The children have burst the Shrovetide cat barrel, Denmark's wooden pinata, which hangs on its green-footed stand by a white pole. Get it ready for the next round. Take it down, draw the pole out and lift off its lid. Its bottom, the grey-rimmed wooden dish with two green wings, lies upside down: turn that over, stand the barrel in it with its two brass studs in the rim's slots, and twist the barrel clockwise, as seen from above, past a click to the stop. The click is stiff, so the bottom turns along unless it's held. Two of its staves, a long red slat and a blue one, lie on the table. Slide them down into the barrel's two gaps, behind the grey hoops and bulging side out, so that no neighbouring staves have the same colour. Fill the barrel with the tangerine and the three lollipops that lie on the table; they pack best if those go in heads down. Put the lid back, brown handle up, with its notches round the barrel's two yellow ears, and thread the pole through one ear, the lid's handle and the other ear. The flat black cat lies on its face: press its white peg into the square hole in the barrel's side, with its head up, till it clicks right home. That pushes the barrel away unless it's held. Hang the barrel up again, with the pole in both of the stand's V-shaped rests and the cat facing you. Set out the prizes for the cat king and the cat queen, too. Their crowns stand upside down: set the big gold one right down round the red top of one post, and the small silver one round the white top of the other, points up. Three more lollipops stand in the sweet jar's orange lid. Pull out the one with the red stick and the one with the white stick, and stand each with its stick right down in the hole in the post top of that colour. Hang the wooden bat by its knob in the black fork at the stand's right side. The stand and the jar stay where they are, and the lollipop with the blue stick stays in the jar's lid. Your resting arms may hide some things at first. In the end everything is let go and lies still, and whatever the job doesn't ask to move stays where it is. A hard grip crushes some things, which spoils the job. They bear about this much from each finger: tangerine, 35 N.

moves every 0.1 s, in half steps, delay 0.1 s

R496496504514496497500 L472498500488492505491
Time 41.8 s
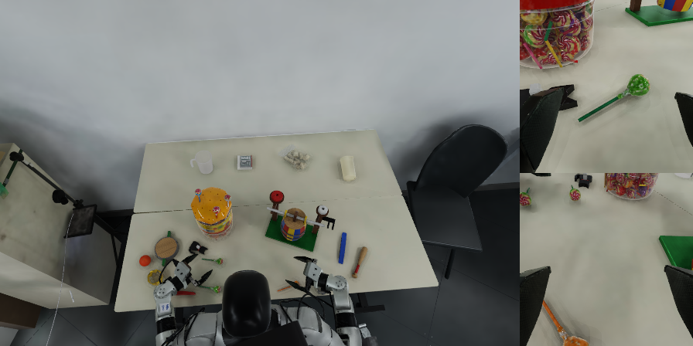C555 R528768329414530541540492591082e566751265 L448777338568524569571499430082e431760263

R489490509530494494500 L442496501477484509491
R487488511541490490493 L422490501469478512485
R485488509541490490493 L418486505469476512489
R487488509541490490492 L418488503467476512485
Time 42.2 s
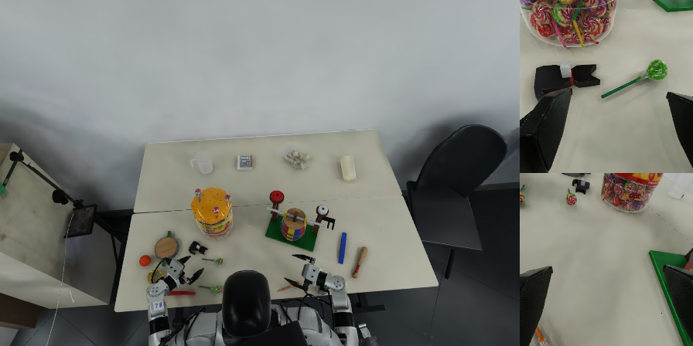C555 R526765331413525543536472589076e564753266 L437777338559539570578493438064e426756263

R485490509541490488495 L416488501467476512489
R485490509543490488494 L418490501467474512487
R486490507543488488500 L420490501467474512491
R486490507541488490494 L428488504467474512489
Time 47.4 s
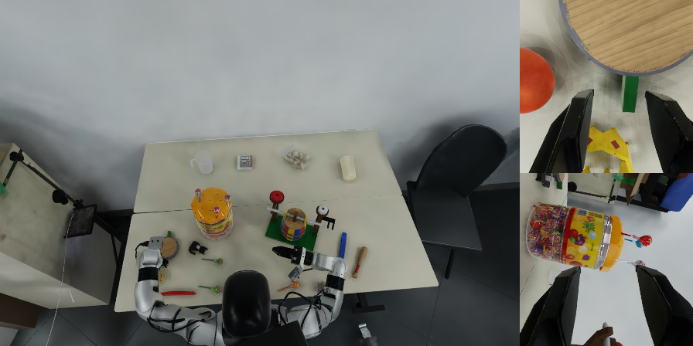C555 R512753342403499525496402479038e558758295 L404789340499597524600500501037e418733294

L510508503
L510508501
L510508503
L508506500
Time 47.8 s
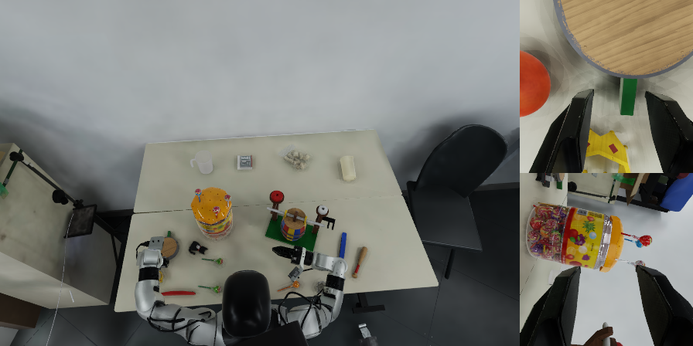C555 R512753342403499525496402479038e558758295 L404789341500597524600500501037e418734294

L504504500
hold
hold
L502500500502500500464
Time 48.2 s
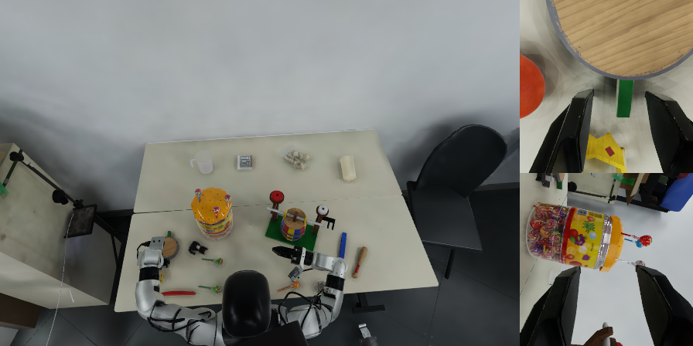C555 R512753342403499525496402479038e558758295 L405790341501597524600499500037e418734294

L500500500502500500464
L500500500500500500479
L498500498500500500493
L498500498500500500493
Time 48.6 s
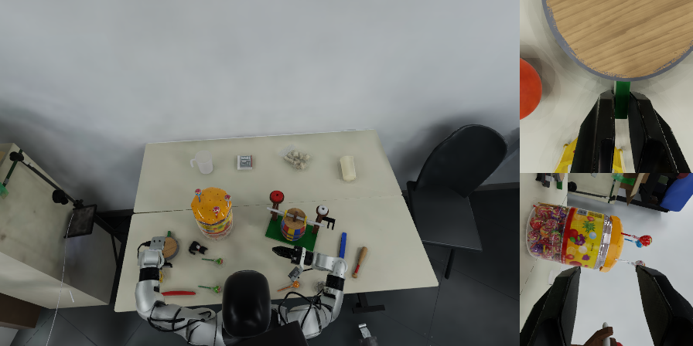C555 R512753342403499525496402479038e558758295 L405790341501597524600499500009e418734294

L498500498500500500493
L500462496
L500422496498500498493
L521426489497506486493
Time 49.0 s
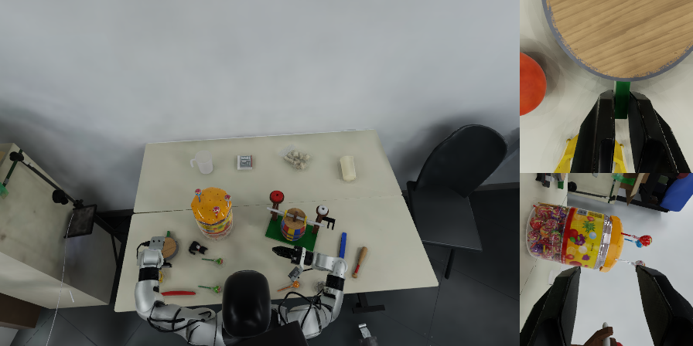C555 R512753342403499525496402479038e558758295 L406784341502597524600498500009e418732294

L535454478494510474493
L544484467490514467493
L552486475494514462493
L554490475496516462493
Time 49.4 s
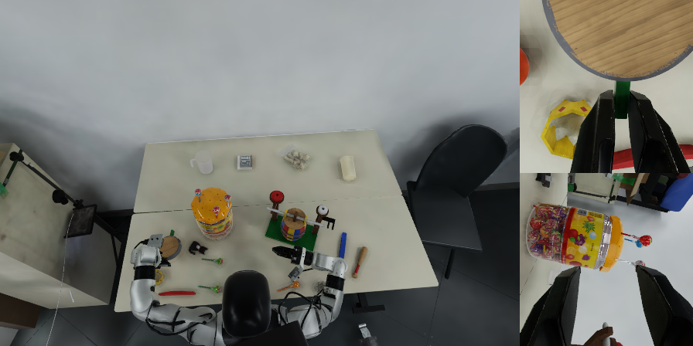C555 R512753342403499525496402479038e558758295 L412778337521596519598480494009e417726293

L558488475496516460493
L558488473496516458493
L558488475496516458493
L558486473496516458493
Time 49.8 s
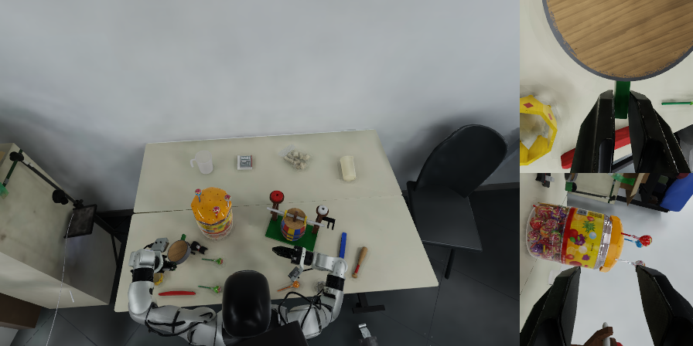C555 R512753342403499525496402479038e558758295 L423777332545588513589456486009e416726291

L562484476496516458493
L567480478496514458493
L573478480496514458493
L579476481496514458493
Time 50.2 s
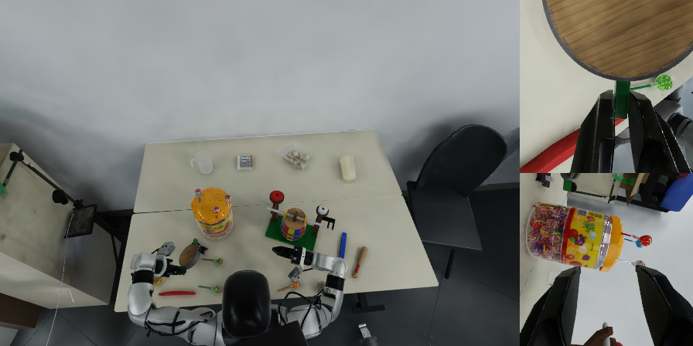C555 R512753342403499525496402479038e558758295 L434775327566575505574436482009e416727290

L585472485497516456493
L562478494500512468493
L562478494498510470493
L571474490498510468493
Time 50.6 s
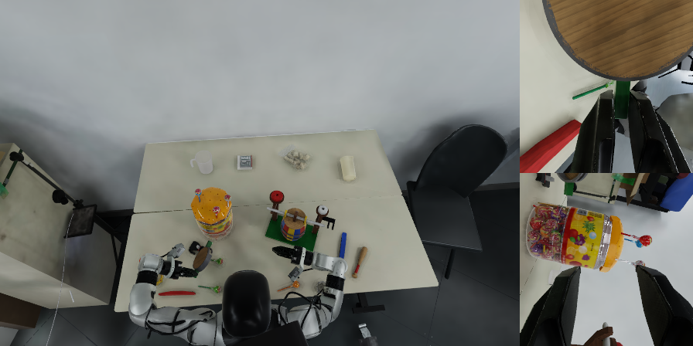C555 R512753342403499525496402479038e558758295 L445772325579561498559422478009e416728290

L565476492498510472493e502502508
L566474494498510470493e503504510
L574474494498510468493
L569476492496510470493
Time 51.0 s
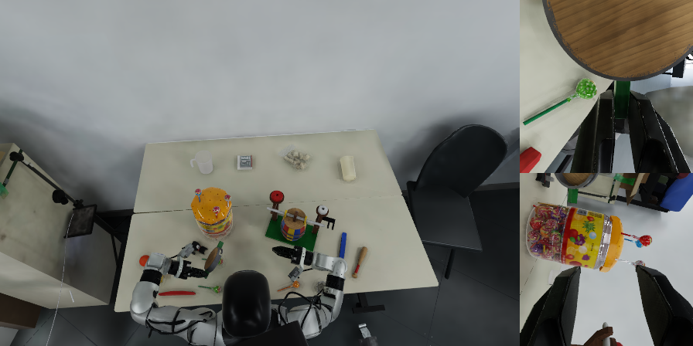C555 R512753342403499525496402479038e558758295 L456769323588547492544413477009e416730291

L575472490496510468493
L577470492496510468493
L570468494498510470493
L572468494498510468493
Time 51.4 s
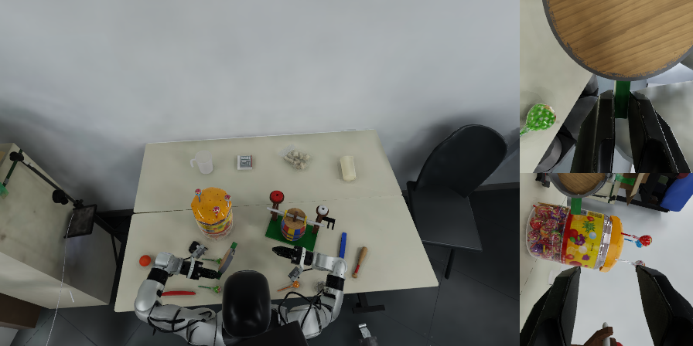C555 R512753342403499525496402479038e558758295 L469766321594531485527406478009e418734294

L571470492498510470493
L569468492498510470493
L542476496499506480493
L536478496499506482493
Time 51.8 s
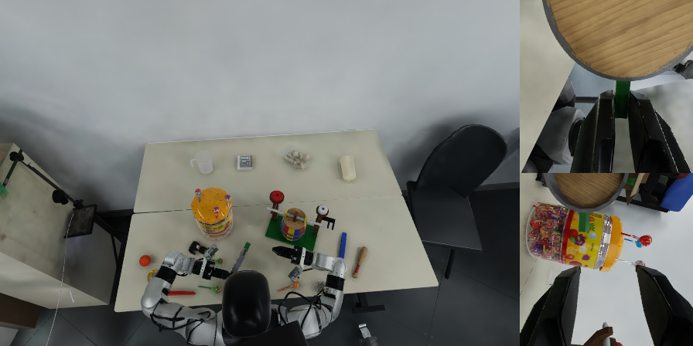C555 R512753342403499525496402479038e558758295 L479763320596518480513403479009e420739296

L534478496499506482493
L536478496499506482493
L532478498501504484493
L528480498501504486493
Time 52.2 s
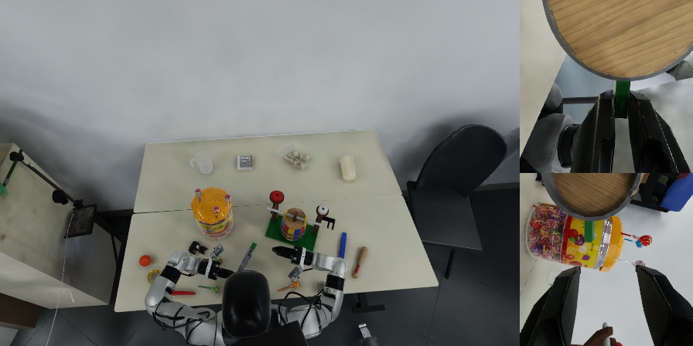C555 R512753342403499525496402479038e558758295 L484762319597511477506402479009e422742298

L524480497501504486493
L522482497501504486493
L522482497499504486493
L522482497499504488493
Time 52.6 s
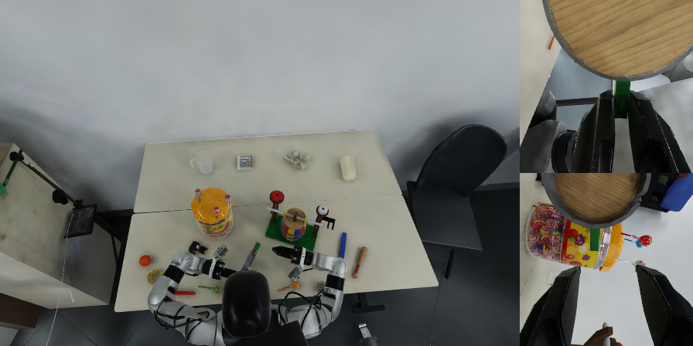C555 R512753342403498525496402479038e558758295 L487760319597506476501402480009e423743299

L516484499499502490493
L510486501500502492493
L508486500500502494493
L506488500500502494493
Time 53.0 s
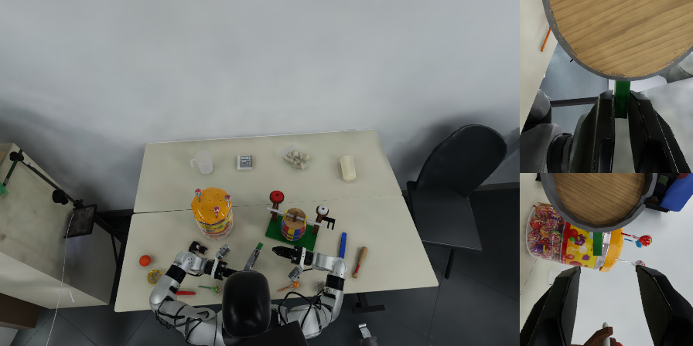C555 R512753342403498525496402479038e558758295 L488760319597504475499402480009e424744299

L506488500502500494493
L506488500500500494493
L506488500
L502494500
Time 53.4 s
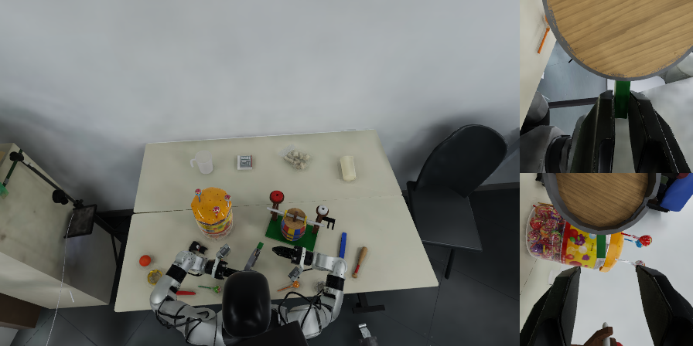C555 R512753342403498525496402479038e558758295 L489759319597502475497402480009e424744299

L502496500
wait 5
R482500507
R465500514
R459498516500498502500
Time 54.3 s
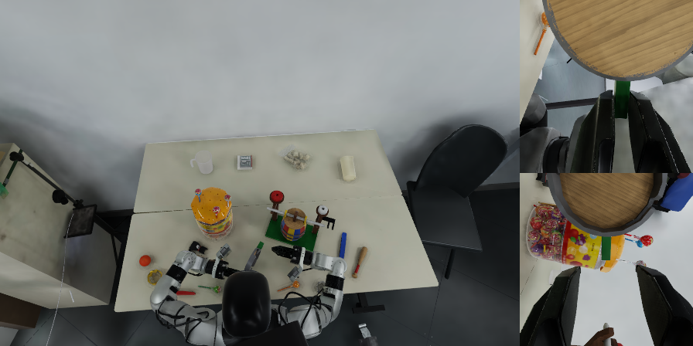C555 R509753343403499525496402479038e558758296 L489758319597502475497402480009e424744299

R463498512e502496508
R478500507e512490501
R480502505
R480504505
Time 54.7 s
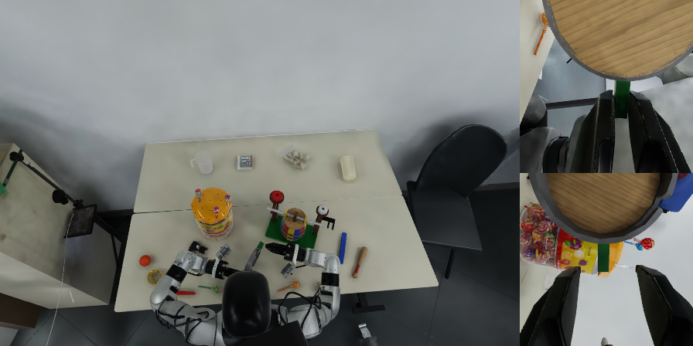C555 R505752345403498524497402479038e557758297 L489758319597502475497402480009e424744299

R480502505
R480500505
R482500505500500502500e506494502
R482498505e506494502
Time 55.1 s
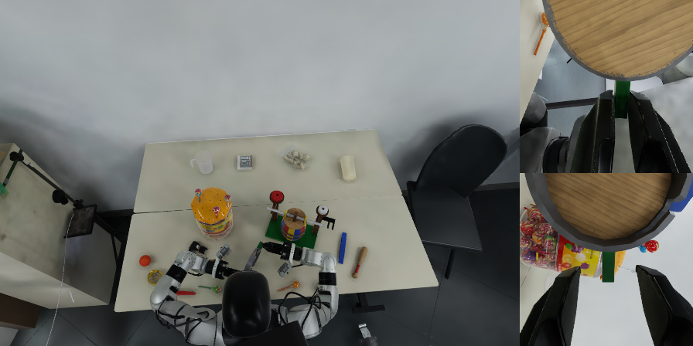C555 R502753346403498524497402480038e557758297 L489759319597502475497402480009e424744299

R486498503
R490498499500500502462
R494496498500500502462
R496496498500500502477
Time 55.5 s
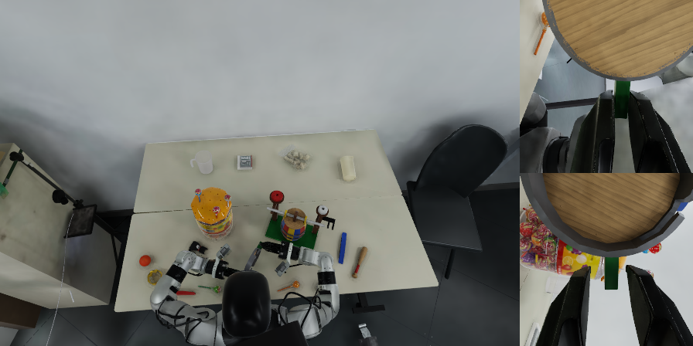C555 R500753347403498524497402480008e557757298 L489759319597502475497402480009e424744299

R496498498500498500493
R496496498500498502492
R496496500500498502492
R496498498
R498498498
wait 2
L500500500502500500516
L500500500502500500516
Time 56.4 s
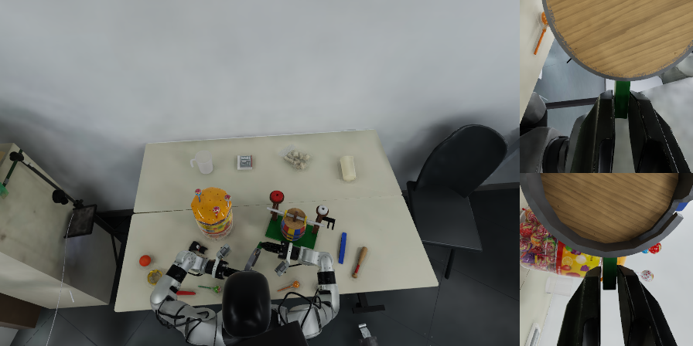C555 R500753346403497524498402480009e557757298 L489758319597501475496402480012e424744299

L500500500500500500511
R504502504
R504502504
R504502504
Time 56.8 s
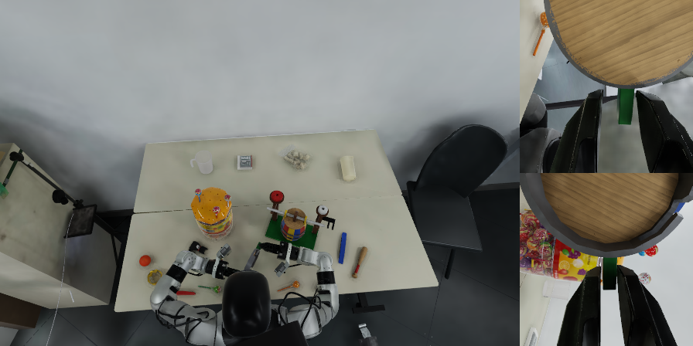C555 R500752346403496523499402480009e557757298 L489758319597501475496402480023e424744299

R504502504
R502502502 L469502508
L441502517502498502500
L433506518
R502510502488508491492 L431512516508488506505
R502518504477514485492 L431516516514478507505
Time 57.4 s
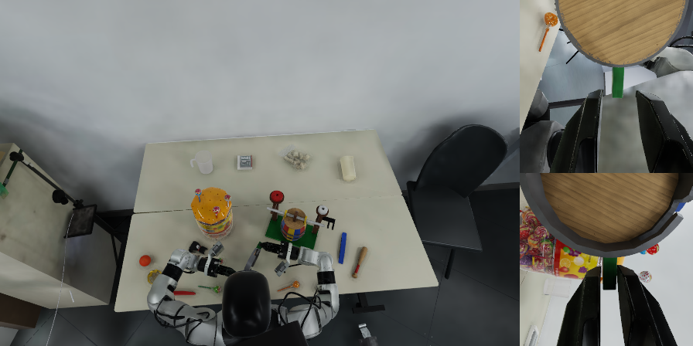C555 R500754347403500526495402482009e558757297 L480758321597501476496402478025e422741297

R500516500467516484492 L429518516521468509509
R498516500465516484492 L435514516525466510506
R498516500465518484492 L439510514529464510509
R498518500465518484492 L441508517529464510506
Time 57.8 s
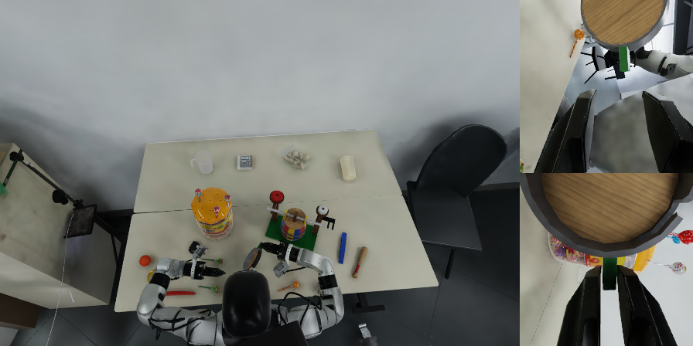C555 R501758348408518535482402503009e561756294 L468762323600508497507405468036e417737289

R498518500463518484492 L439506518531462510509
R498520500463518484492 L439506520531462510506
R500522500463518484492 L439506520531462510509
R500524500463518482492 L439504522531462510506
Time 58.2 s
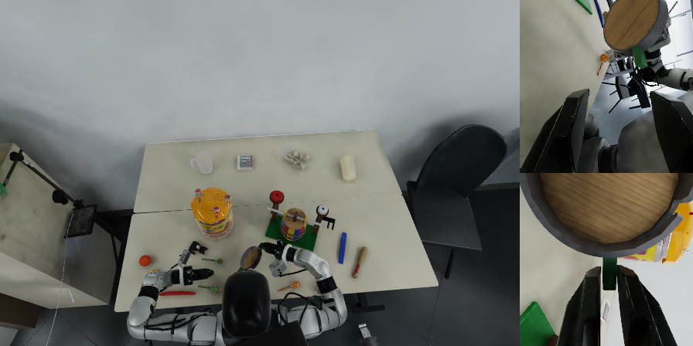C555 R501761348416536540472407526009e562755293 L457765325597512522520412458046e415732280

R502526500463518480492 L435504522531462512508
R500524500463518480492 L433506522531462512506
R502526500463520480492 L431508522529462514508e502508466
R502526500463520482492 L431508522527462514506e502518462
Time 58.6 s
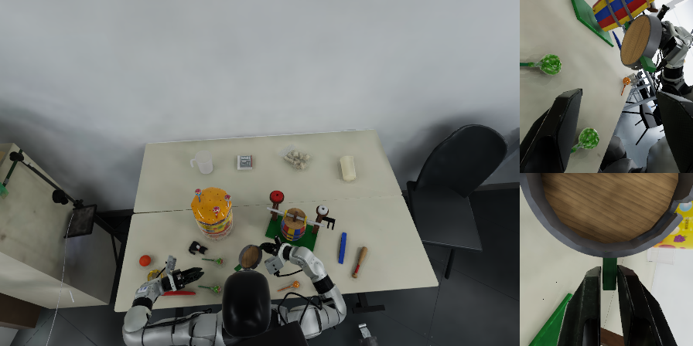C555 R502765349426555539466420549009e561755296 L447766328588511545535421450057e414731274

R502526498463520482492 L431510518525464517507
R504528498465520480492 L429512516521466523505
R504528500465520478492 L429514512513468525505
R506530500465520478492 L429516510508468527500
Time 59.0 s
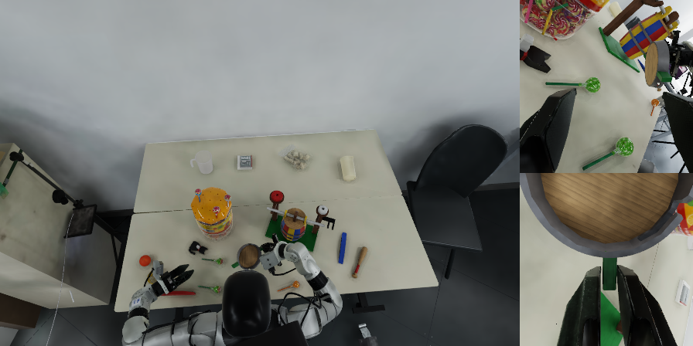C555 R502769349437571532464437569009e558754302 L435768331576512564553431450064e415733269

R508528502465520478492e489474543 L427514508504470528500e503502476
R510532503463522476492e493466544 L428514506500472530500e503500478
R510532501463522476492 L428516504492474536500
R504534496461522480492 L428516502488476539500
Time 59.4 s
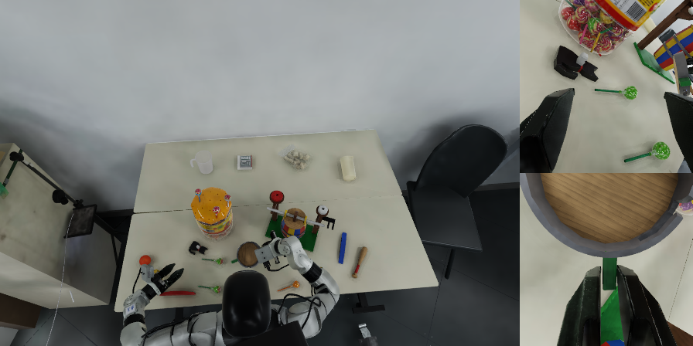C555 R503773350451584523466457583009e555749309 L423770332560522577571441461066e415732266

R508532498461522480492 L426514504486478541500
R508530502463522478492e478466541 L426510506486478541500
R510528505465522476492e478460541 L426512504484478541500
R510530501463522478492 L426512504484478541500e500480498
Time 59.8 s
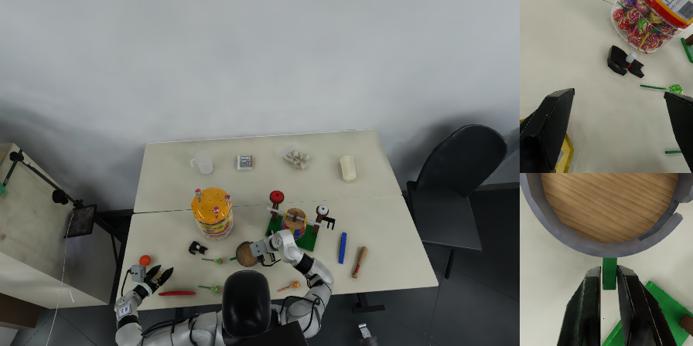C555 R504777350465593509472480594009e551746316 L411773333542540581587456477066e415728265

R508536498467520482492 L426510504483478543500e500484500
R508538498473516484492 L424512500481476543500
R506536502485510489492e485486513 L428516496480478539500
R504530504494504494492e496486508 L442508503484484533500
